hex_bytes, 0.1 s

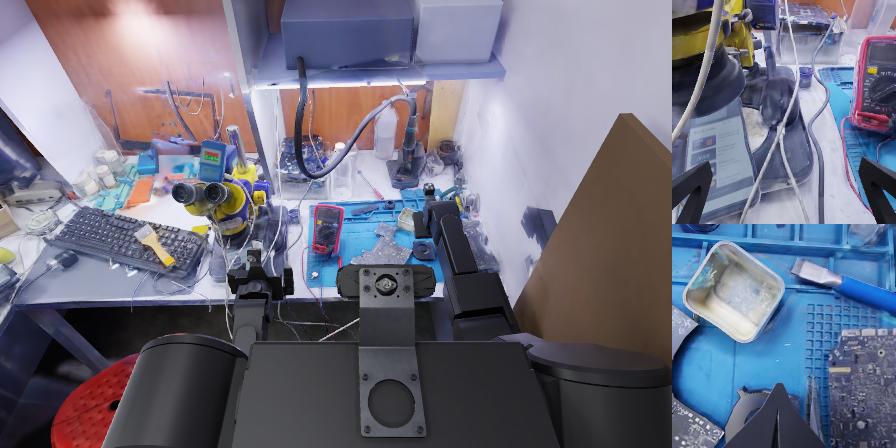R 235 815 736, -1 89 46, 100 -3 6, 0. L -187 758 576, -1 32 95, 100 0 2, 99. Camera 865, -2 73 69, 100 2 0

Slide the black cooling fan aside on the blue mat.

8017F78288077F3803FFF800800800800800800021
